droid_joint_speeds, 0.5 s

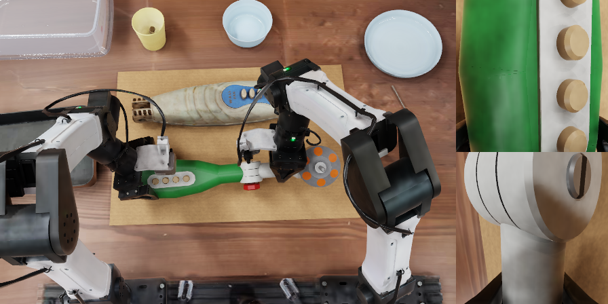R joints 27 118 81 -72 -15 -66, 247 -86 59, -41 9 -91, 91 -1 -41, 32. L joints 0 105 53 -50 25 92, 243 184 31, -17 -45 -88, -98 1 19, 81. Camera 14 20 917, 31 0 -95, -2 -100 -1

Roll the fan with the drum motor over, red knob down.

[0.10, -0.50, -0.63, 0.80, 0.22, 0.03, 1.00, -0.03, -0.12, -0.04, 0.08, -0.06, -0.07, 0.59]
